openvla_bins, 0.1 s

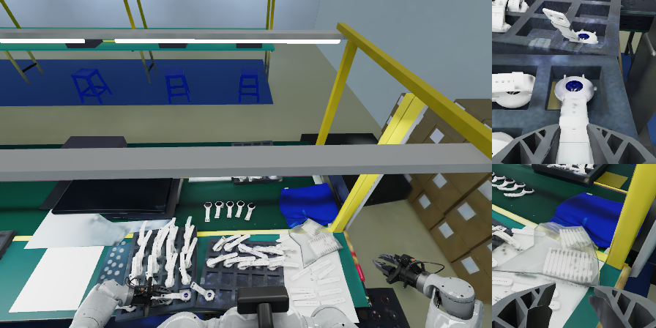R 540 390 897, -42 -10 90, 85 -38 35, 32. L -348 595 990, 78 34 52, 16 70 -69, 19. Camera 1178, 1 -71 -71

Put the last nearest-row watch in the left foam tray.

128 128 128 128 128 128 102 128 129 129 128 128 128 0
